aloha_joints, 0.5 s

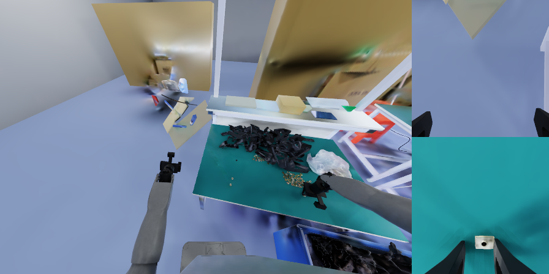R joints -24 -76 63 81 67 45 25, 404 -589 12, -1 -1 -100, 29 96 -1, 25. L joints -6 9 1 -97 -1 40 0, 595 305 83, 78 11 -62, 1 -99 -17, 89. Torso joints -275. Base. Camera 157 60 817, 69 0 -72, 0 -100 0
[-0.101, 0.155, 0.018, -1.696, -0.012, 0.706, -0.006, 0.99, -0.411, -1.323, 1.102, 1.416, 1.175, 0.784, 0.433, 0.28, -0.275, 0.000, 0.000, 0.000]

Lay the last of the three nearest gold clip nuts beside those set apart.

[-0.101, 0.155, 0.018, -1.696, -0.012, 0.706, -0.006, 0.99, -0.411, -1.323, 1.102, 1.416, 1.175, 0.784, 0.433, 0.15, -0.275, 0.000, 0.000, 0.001]
